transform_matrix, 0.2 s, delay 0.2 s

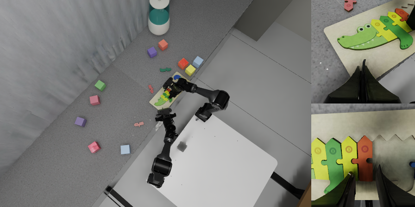R 261 -263 22, 20 1 -98, -6 -100 -2, 29. L 237 -109 17, 63 -45 -63, -61 -79 -5, 0. Camera 80 183 1365, 17 -22 -96, -79 -61 0
right matrix: 0.978 -0.056 0.203 0.261 -0.058 -0.998 0.006 -0.263 0.203 -0.017 -0.979 0.022; gripper: 0.029
left matrix: 0.474 -0.612 0.633 0.237 -0.417 -0.789 -0.451 -0.109 0.775 -0.050 -0.630 0.017; gripper: 0.000

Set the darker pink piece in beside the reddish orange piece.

right matrix: 0.975 -0.071 0.209 0.266 -0.074 -0.997 0.006 -0.259 0.208 -0.022 -0.978 0.036; gripper: 0.028
left matrix: 0.481 -0.606 0.634 0.237 -0.419 -0.794 -0.440 -0.107 0.770 -0.054 -0.636 0.015
